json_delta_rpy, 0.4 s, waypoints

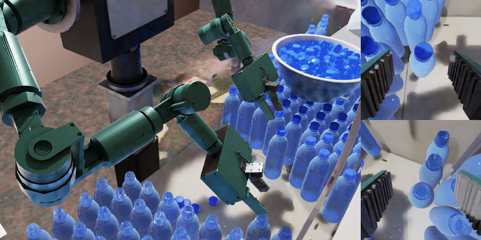R 559 -193 267, 63 23 -74, 35 -94 1, 58. L 446 142 253, 63 -3 -77, -4 -100 0, 50. Base. Camera 697 -692 873, -46 64 -62, 81 58 0

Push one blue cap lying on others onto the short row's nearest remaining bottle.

{"right": {"position": {"x": -0.4, "y": -4.0, "z": 0.6}, "rotation": {"roll": -0.2, "pitch": 0.2, "yaw": -0.1}, "grip": 0.71}, "left": {"position": {"x": -35.1, "y": -141.7, "z": -58.2}, "rotation": {"roll": 0.6, "pitch": -2.5, "yaw": -22.5}}, "base": {"forward": -0.1, "left": 0.1, "turn_left": 0.0}}
